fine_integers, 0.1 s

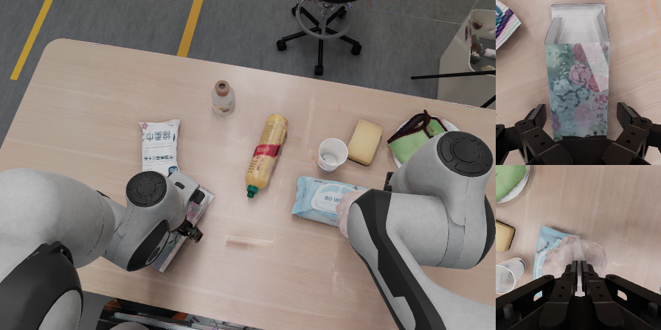R 382 -248 214, 0 -2 -100, -99 -17 0, 5. L 309 204 26, 0 0 -100, -38 -93 0, 85. Camera 148 -2 1010, 34 6 -94, 18 -98 0
38228,-24776,21430,23874,-20185,296,507,30906,20381,2606,30815,-6041,3,8486

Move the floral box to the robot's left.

41350,-22985,20834,23952,-20334,-35,7,30911,20383,2607,30824,-6031,18,8485
